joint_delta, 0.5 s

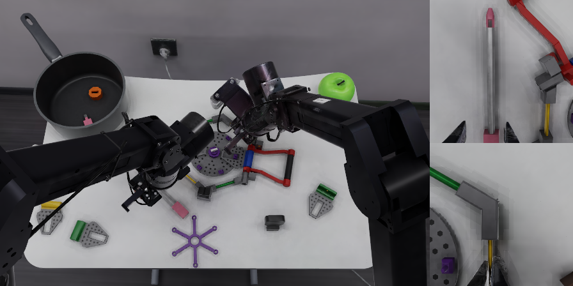R joints 24 129 82 -20 -9 -23, 437 -84 17, 27 30 -92, 74 -67 0, 3. L joints -43 114 75 -49 -15 -89, 292 84 65, 14 15 -98, 72 -70 0, 27. Camera 19 -13 841, 42 -2 -91, 0 -100 2

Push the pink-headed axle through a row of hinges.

R500508494485504499497 L513534474565500512501
